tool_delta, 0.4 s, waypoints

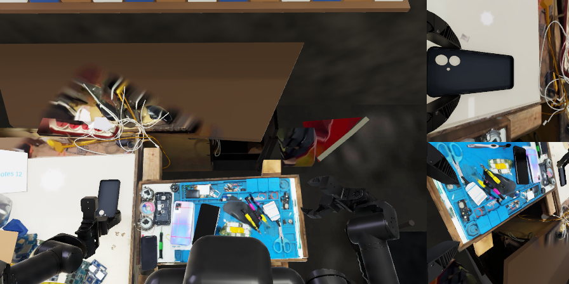R 334 1173 306, -60 76 24, 38 0 93, 94. L -402 1285 271, -1 82 57, 100 0 1, 82. Camera 1289, 1 91 41, 100 -1 0

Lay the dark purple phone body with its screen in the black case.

R474511476498500503499 L502500496500500500513
